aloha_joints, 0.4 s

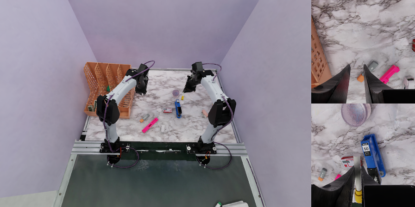R joints 10 103 95 -58 -10 29, 387 -192 164, 36 23 -90, -23 -92 -33, 8. L joints -28 107 102 -63 -4 -18, 361 119 154, 34 -11 -93, -16 -99 6, 19. Camera -180 34 939, 50 -1 -86, 1 -100 2
[-0.489, 1.875, 1.772, -1.101, -0.064, -0.314, 0.22, 0.171, 1.795, 1.662, -1.014, -0.173, 0.504, 0.10]

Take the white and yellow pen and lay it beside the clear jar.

[-0.525, 1.950, 1.804, -1.116, -0.303, -0.359, 0.15, 0.054, 1.879, 1.752, -1.124, -0.119, 0.310, 0.00]
